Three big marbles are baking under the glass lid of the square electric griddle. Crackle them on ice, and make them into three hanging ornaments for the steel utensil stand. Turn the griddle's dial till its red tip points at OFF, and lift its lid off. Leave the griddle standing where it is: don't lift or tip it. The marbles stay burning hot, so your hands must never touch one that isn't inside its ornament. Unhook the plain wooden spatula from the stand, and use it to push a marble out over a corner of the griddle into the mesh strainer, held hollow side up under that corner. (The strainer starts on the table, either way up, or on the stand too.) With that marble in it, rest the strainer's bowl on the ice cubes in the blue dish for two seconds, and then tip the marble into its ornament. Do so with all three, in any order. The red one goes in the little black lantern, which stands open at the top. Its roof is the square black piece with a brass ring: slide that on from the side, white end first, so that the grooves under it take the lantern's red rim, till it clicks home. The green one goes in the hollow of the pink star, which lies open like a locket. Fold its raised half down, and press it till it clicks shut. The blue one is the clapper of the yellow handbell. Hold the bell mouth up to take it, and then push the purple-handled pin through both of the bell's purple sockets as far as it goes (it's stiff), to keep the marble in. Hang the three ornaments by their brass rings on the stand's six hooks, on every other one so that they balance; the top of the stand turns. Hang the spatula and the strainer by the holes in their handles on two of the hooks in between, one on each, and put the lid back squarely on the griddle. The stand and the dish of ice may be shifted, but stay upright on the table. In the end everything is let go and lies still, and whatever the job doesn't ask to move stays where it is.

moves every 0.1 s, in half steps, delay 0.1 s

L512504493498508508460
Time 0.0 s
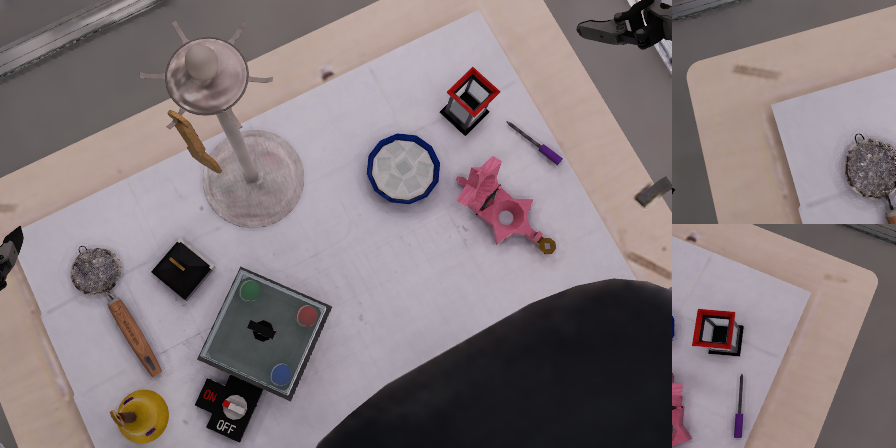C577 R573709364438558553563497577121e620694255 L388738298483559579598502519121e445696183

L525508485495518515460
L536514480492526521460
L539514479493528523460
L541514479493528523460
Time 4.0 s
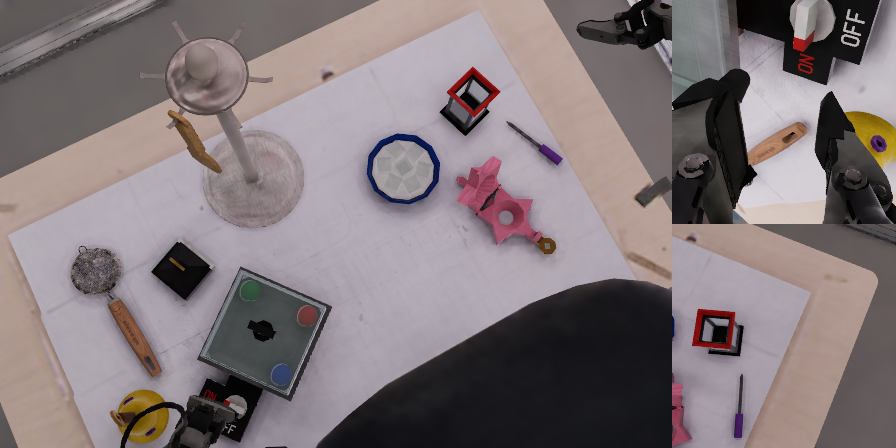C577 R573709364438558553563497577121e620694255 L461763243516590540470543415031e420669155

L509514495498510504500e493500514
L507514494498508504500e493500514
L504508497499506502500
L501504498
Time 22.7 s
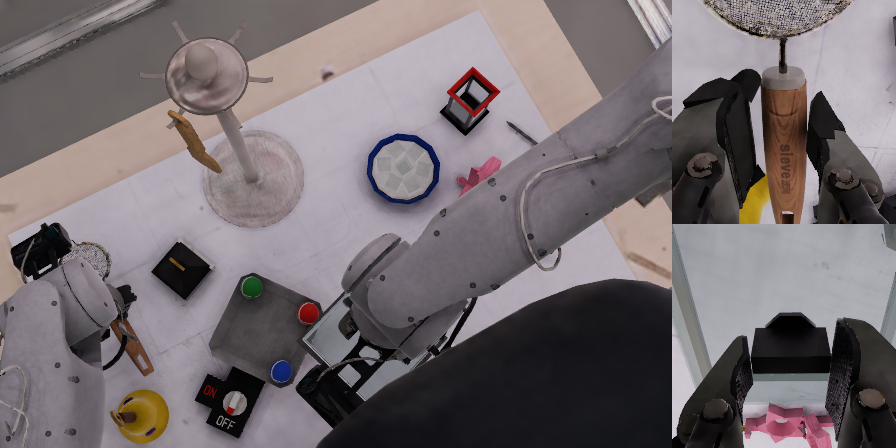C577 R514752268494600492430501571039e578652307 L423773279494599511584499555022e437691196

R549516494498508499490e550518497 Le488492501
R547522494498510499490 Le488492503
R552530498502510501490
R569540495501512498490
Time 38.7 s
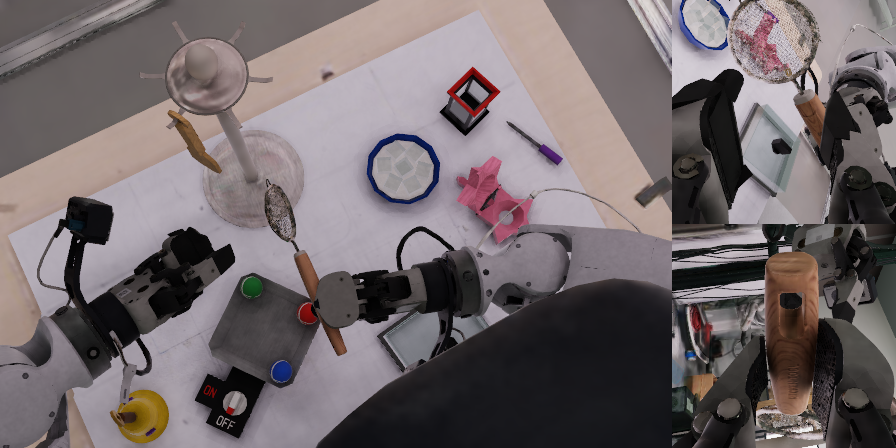C577 R491723274403484481515401506023e617689271 L468713292572531562560426468036e435690174

L480468537527500526500
L477468534527500526500
L476470533527500528500
L473470529527498528500
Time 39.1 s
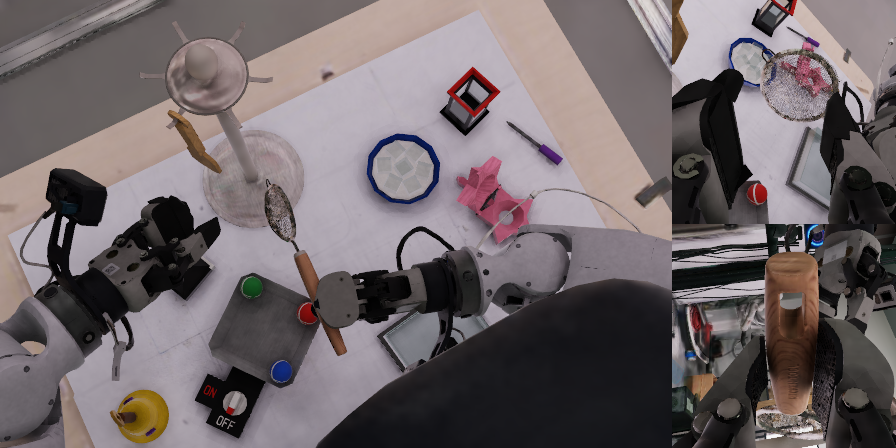C577 R491723274403484481515401506023e617689271 L463708298566532568572447455036e434690177

L469468528527498526500
L468472520527500526500
L466474520527500528500
L471478515522498524500
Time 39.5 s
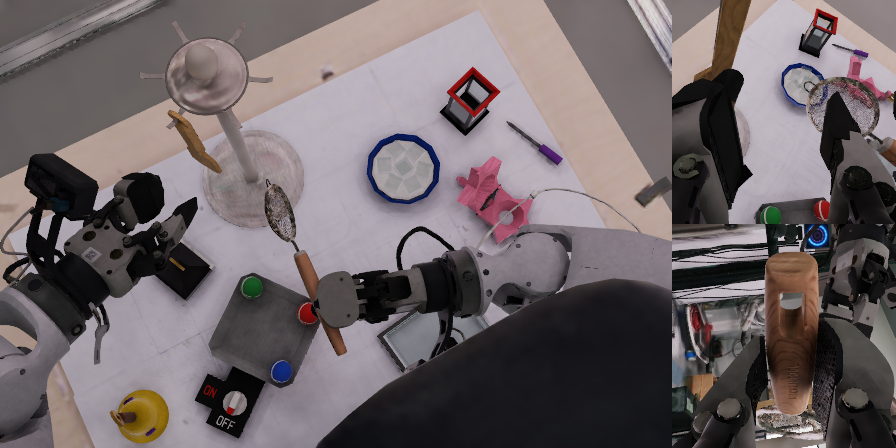C577 R491723274403484481515401506023e617689271 L457702303559531575581472448036e434690178

L479482512518498517500
L485490508516500514500
L488496506511500510500
L491498509510498511500
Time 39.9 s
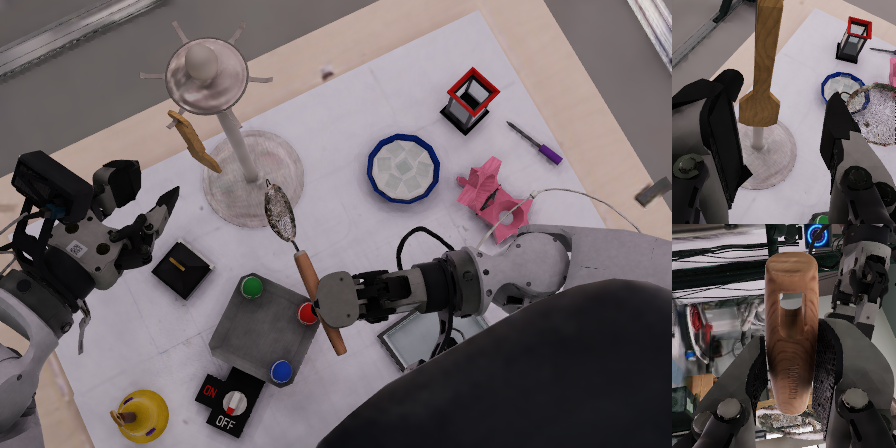C577 R491723274403484481515401506023e617689271 L454699305556528578583488446036e434690178

L496502514514498513500e492494498
L500500513514500513500e489492499
L501506507506500510500
L500502504
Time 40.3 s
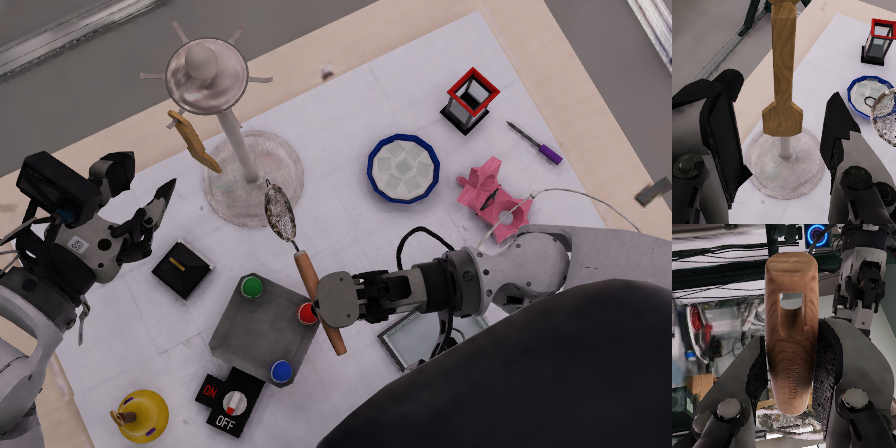C577 R491723274403484481515401506023e617689271 L453699307552526581584499446036e434690178

hold
hold
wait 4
L510506516
L521510530504500500500
